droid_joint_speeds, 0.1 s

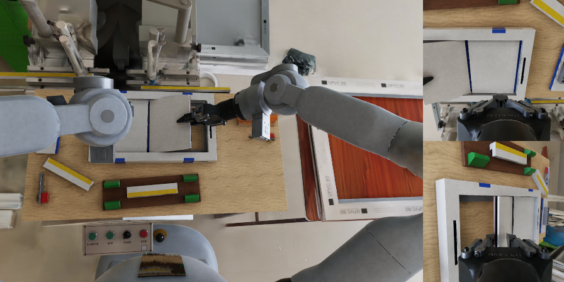R joints 63 55 -124 105 -12 37 11, 422 -46 258, -3 72 -69, -3 69 72, 24. L joints -68 -52 97 -124 -1 -6 65, 425 119 311, 37 2 -93, -5 100 0, 0. Camera 142 9 1068, 27 -15 -95, 0 -99 16

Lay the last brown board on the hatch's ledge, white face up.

[0.12, 0.26, -0.06, 0.03, 0.19, -0.07, -0.31, 0.65, 0.00, 0.00, 0.00, 0.00, 0.00, 0.00, 0.00, 1.00]
